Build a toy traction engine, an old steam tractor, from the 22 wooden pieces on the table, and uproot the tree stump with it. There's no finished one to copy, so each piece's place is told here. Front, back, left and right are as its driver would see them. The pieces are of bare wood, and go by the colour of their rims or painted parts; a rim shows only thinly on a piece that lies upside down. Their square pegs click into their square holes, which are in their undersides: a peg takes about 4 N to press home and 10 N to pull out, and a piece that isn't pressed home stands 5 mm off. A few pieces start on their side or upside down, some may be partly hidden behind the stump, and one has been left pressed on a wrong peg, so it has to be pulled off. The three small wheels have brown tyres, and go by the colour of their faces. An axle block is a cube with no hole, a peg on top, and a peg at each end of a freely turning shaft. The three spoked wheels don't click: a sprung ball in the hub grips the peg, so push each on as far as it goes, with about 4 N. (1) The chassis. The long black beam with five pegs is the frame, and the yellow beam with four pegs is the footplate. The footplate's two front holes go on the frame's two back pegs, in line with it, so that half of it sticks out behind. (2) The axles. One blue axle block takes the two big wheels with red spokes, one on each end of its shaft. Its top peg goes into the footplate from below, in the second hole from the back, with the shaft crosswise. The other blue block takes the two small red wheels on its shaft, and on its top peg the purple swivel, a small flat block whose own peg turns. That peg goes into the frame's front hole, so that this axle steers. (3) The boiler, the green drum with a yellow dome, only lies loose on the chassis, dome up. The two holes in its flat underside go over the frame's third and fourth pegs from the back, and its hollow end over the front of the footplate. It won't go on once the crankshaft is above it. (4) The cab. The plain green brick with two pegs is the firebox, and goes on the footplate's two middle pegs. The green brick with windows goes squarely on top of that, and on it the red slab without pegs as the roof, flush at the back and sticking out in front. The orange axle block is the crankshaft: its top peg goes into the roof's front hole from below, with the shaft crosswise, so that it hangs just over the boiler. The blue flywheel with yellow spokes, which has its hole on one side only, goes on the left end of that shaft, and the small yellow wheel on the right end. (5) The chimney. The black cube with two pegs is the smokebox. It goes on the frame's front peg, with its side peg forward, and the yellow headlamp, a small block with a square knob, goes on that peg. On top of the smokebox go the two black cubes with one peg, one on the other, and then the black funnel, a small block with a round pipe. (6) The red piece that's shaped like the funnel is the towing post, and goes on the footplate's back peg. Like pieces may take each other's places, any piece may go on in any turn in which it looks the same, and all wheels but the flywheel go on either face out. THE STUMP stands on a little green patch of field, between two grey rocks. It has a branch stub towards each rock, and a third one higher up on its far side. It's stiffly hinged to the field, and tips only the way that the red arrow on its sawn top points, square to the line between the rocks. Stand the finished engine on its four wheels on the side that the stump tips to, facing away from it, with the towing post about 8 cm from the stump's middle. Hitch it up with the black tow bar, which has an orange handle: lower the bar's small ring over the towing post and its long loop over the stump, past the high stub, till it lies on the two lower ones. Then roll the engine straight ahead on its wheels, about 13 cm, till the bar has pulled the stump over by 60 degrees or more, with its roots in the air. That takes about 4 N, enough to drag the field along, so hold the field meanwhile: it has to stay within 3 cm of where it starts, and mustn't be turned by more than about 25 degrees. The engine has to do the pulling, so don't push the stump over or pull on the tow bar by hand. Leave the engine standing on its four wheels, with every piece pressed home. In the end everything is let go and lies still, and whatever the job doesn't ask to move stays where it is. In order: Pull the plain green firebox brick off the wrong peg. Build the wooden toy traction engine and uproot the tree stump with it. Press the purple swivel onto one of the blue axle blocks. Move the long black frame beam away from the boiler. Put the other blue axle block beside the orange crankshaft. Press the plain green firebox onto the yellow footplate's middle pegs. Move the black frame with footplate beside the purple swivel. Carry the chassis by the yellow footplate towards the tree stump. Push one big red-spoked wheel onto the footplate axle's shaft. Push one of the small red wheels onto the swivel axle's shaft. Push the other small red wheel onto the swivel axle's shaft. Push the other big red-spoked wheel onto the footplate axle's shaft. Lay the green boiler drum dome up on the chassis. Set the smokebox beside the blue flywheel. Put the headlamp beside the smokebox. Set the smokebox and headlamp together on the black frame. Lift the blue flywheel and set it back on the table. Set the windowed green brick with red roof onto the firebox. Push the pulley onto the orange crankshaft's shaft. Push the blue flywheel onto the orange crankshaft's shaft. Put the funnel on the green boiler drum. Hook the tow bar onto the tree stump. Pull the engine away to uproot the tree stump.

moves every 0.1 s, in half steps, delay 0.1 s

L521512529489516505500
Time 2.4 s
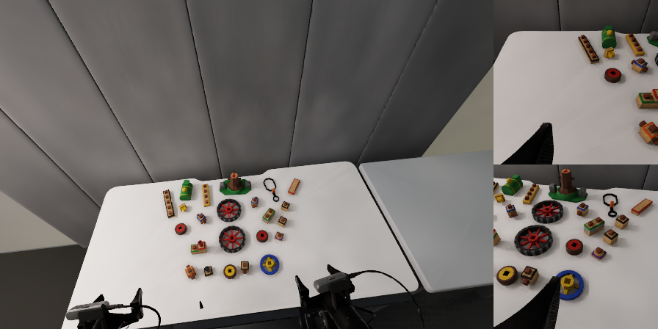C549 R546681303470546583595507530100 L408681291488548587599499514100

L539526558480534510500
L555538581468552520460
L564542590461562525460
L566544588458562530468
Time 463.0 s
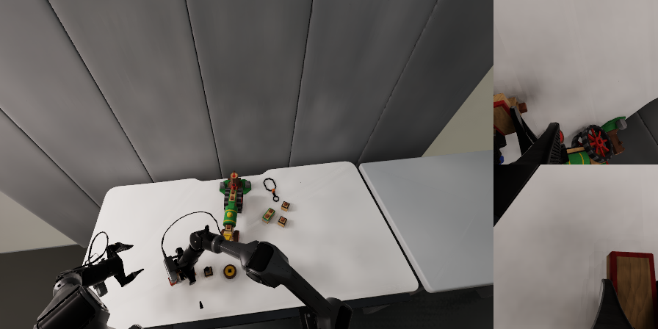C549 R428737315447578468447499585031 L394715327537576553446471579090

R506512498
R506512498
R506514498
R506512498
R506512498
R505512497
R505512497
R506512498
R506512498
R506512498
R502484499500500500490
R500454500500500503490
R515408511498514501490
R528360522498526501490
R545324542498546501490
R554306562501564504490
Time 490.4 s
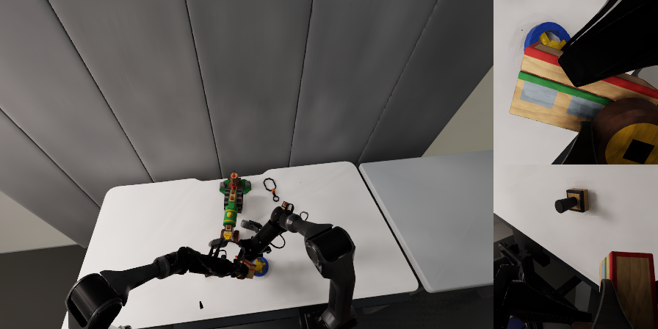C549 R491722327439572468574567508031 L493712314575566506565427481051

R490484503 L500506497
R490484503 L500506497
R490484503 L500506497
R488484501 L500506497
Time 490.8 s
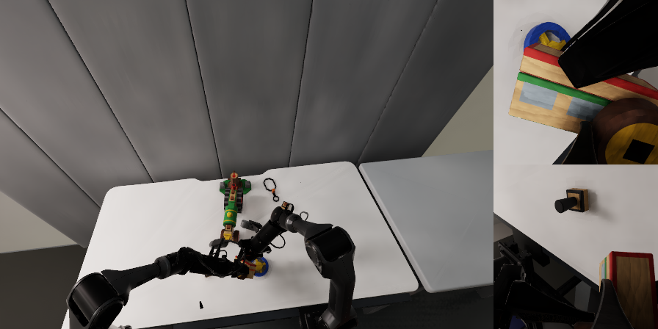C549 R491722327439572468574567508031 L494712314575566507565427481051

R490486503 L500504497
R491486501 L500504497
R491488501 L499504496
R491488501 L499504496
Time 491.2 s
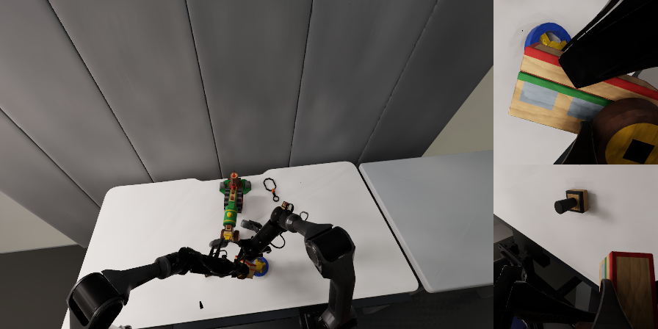C549 R491722327439572468575566507031 L493713315575566507565427481051

R493488500 L499504496
R493490500 L499502496
R492490499 L499502496
R492490499 L499504496
R494492499 L499504496
R494492499 L499502496
R494492499 L499504496
R494492499 L499504496
R494492499 L499502496
R494492499 L499504496
R494492499 L499504496
R494492499 L501504494
R494492499 L499504496
R501500502500500500490 L499500498502500499490
R508508504502498496490 L497496502503498498490
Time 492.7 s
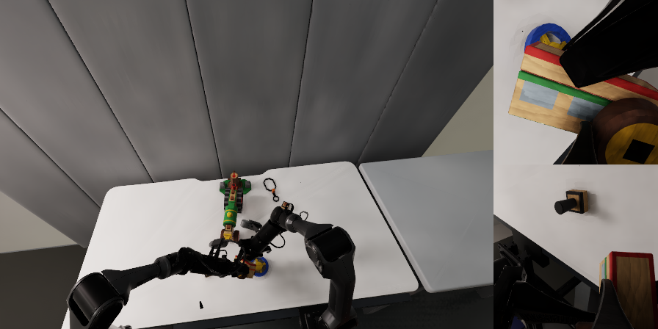C549 R491721327439573468575566508031 L494713315575565507565427481051

R507506503 L496496501503498498517
R506506501 L497496500502500499517
R506506501 L496496498501500502514
R512510499 L496498498
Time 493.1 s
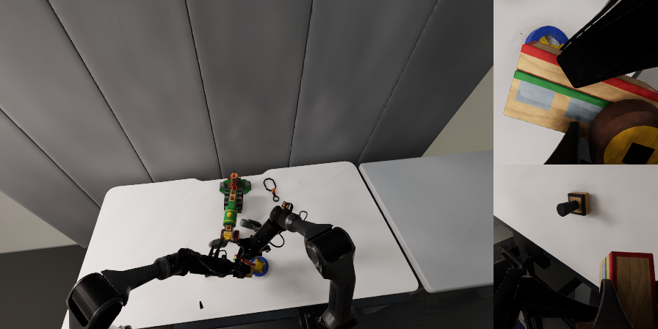C549 R491721327439573469575566508031 L494712315576564509565426482066

R512510499 L497498500
R512510499
R510510500
R510508500
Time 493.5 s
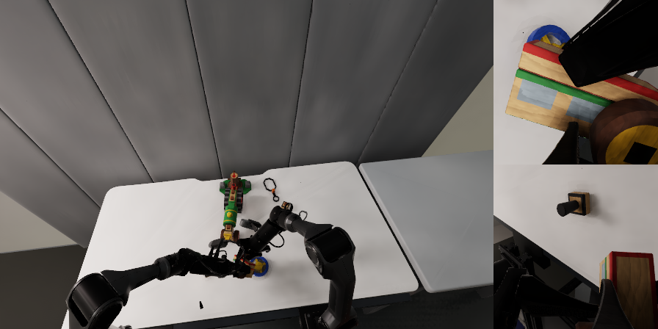C549 R491721327439573469575566508031 L493713315575565508565427482067

R510508500
R507508500
R507508500 L498496501
R507508500
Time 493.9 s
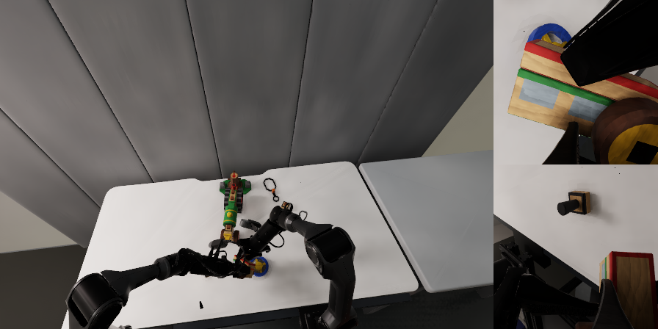C549 R491721327439573468575566508031 L493713314575566508566427481067

R506508501
R506508501
R506506501
R506506501
R504506499
R503506500
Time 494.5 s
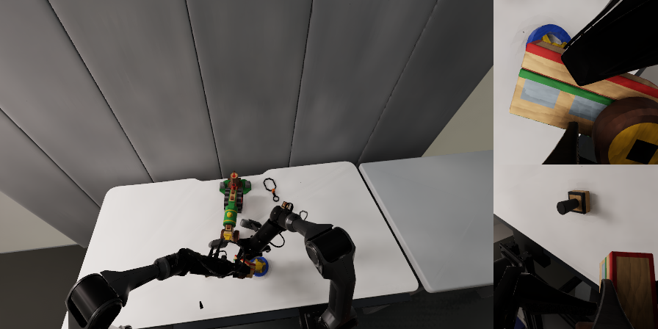C549 R491721327439573468575566508031 L493712315575565508566427481067

R502504499
R500504500
hold
hold
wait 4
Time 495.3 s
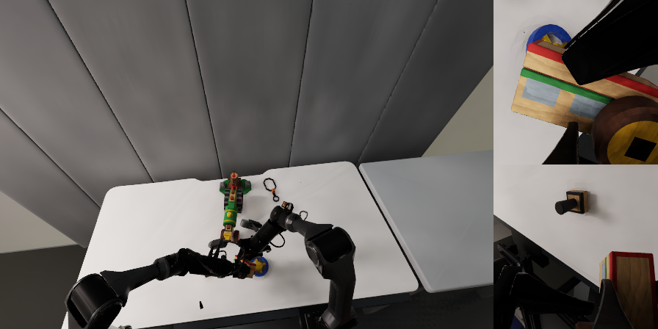C549 R491721327440573468575566509031 L493712315575565508566427481067

hold
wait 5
L500500500499500498532
L500500500499500498532
L502500499502500499517
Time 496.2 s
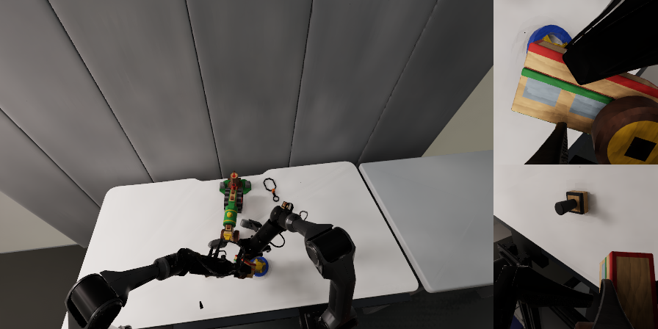C549 R491721327440573468575566509031 L493712315575565509566427482089

hold
hold
hold
hold
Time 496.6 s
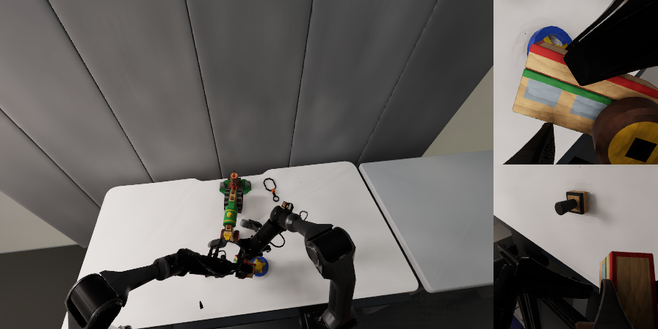C549 R491721327440573468575566509031 L493712315575565509565427482098

hold
hold
R516482530503510500490
R530462560504520499490
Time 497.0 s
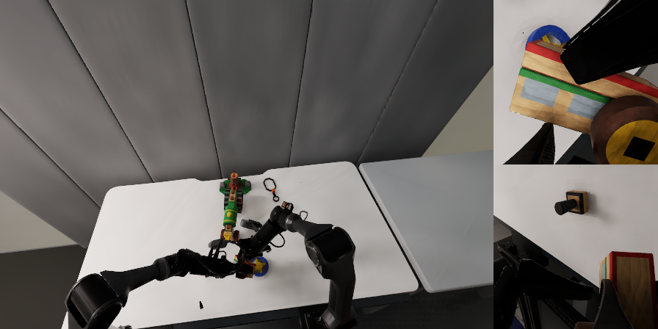C549 R492721327440573469575566508031 L493712315576565509565427481098

R545442598510540497490
R553422622515556497490
R553418627518568497490 L487490499
R553422627519576496490 L473480497498500501500
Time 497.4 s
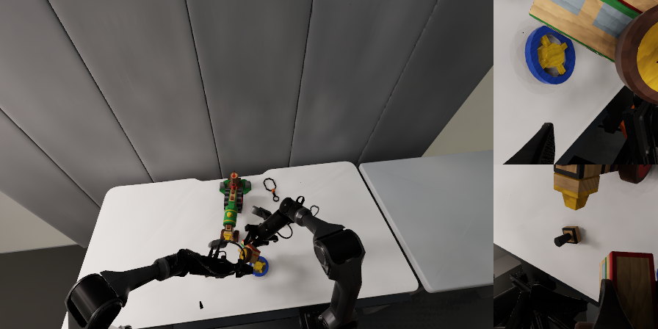C549 R499715342436576485577563493031 L493712314576565509565427481098

R552422625521578495490 L458468496
R554422624521578495490 L450462492
R559414630522576499490 L478496503508520514500
R563410637523574501490 L512530516519538526500
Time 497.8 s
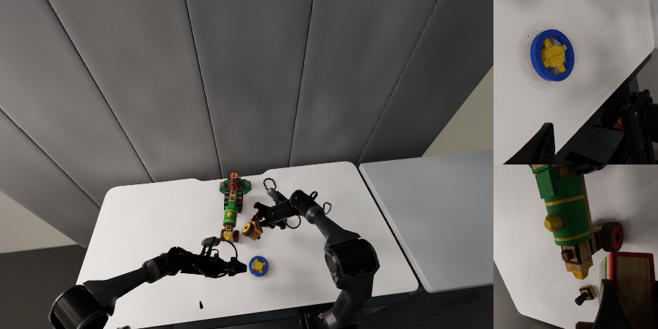C549 R507705360441579517571561466031 L487707314575565510566427480098

R558418623520558500490 L535554529535562539500
R550426602518540502490 L548568532544576547500
R533450563513522501490 L546572534549582551500
R517472534507510500490 L542570531550584553500
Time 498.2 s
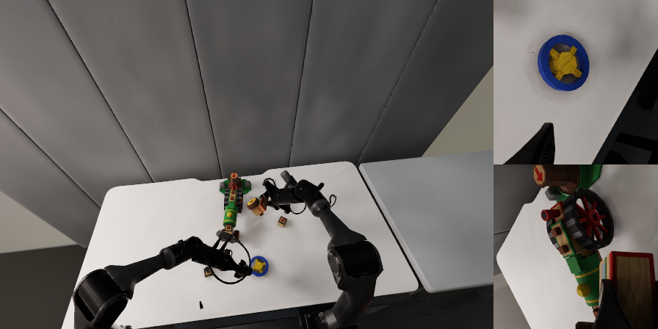C549 R515695377449576540559564451031 L493714318562578500565449444098

R507486517504504499490 L543572533551584554500
R505486514506502501490 L546574536552584556500
R504486512507502500490 L542574539545568546500
R504484512507502500490 L540570538536552536500
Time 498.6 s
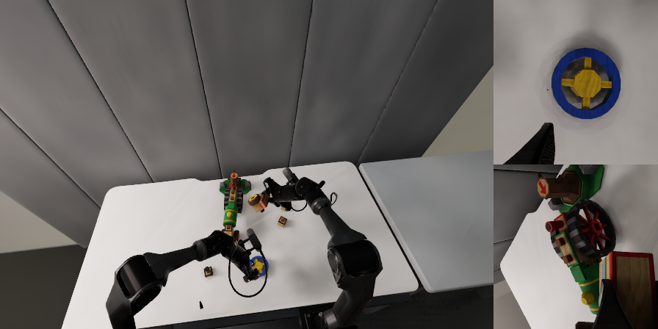C549 R516694379451577541558564450031 L502726323537593501537486408098

R503486510506502501490 L524546527521528522500
R503488508 L513524518510512510500
R502492506 L503510510
R502494503 L501504509
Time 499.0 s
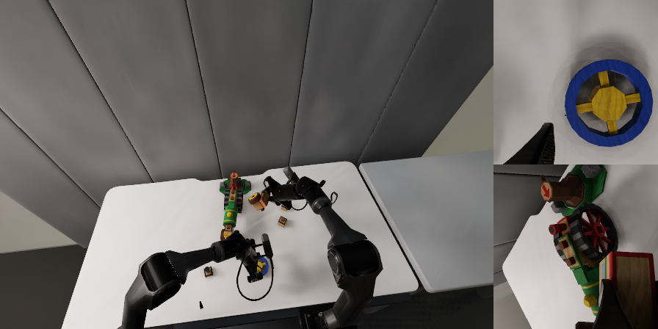C549 R517693380451576543557565450031 L505733325526596506520500402098

R501494502 L500504507
L500506507
L499506506
L498504504
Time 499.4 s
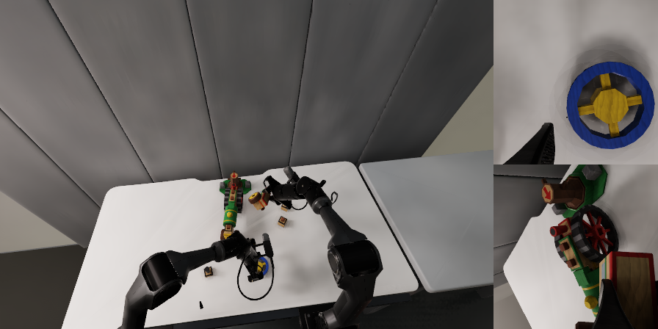C549 R517693380451576543557565450031 L506733326526596506520500402098

hold
hold
hold
hold
